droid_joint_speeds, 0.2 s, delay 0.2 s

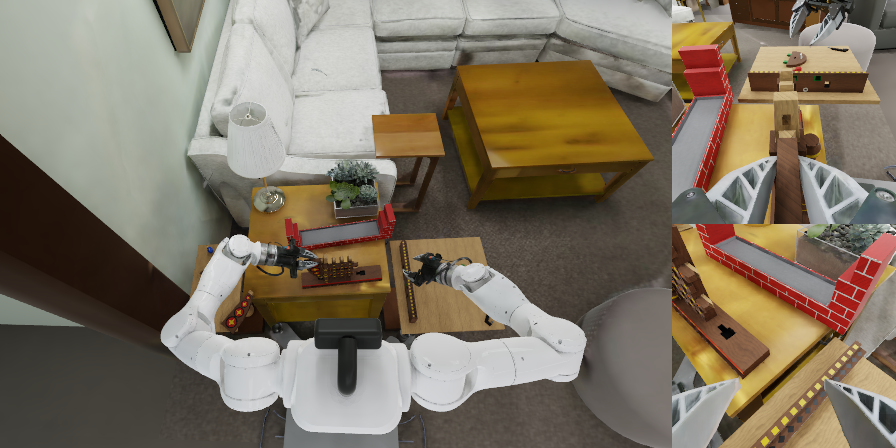R joints -35 -11 -3 -95 57 -1 23, 420 -265 153, 49 54 -68, 74 -67 0, 69. L joints 60 -38 -45 -75 -31 -5 -64, 429 99 189, 9 -86 -50, -100 -10 -1, 14. Camera -98 8 1389, 50 1 -87, 0 -100 -1

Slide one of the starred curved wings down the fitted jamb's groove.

[0.00, 0.00, 0.00, 0.00, 0.00, 0.00, 0.00, 0.36, 0.01, -0.05, 0.02, 0.08, 0.03, -0.07, 0.00, 0.93]
